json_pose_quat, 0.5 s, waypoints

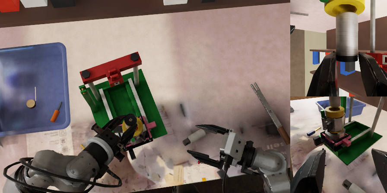R 208 -109 127, 42 88 -22, 90 -43 1, 58. L 251 46 190, 63 -60 -50, 69 72 0, 27. Camera 107 22 899, 27 -3 -96, -9 -100 0
{"right": {"position": [0.208, -0.109, 0.127], "rotation": [0.330, -0.659, -0.418, -0.531], "gripper": 0.058}, "left": {"position": [0.251, 0.046, 0.190], "rotation": [0.465, 0.323, 0.803, -0.187], "gripper": 0.027}}

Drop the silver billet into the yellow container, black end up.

{"right": {"position": [0.204, -0.106, 0.128], "rotation": [0.339, -0.655, -0.422, -0.527], "gripper": 0.060}, "left": {"position": [0.249, 0.045, 0.185], "rotation": [0.466, 0.329, 0.799, -0.188], "gripper": 0.000}}
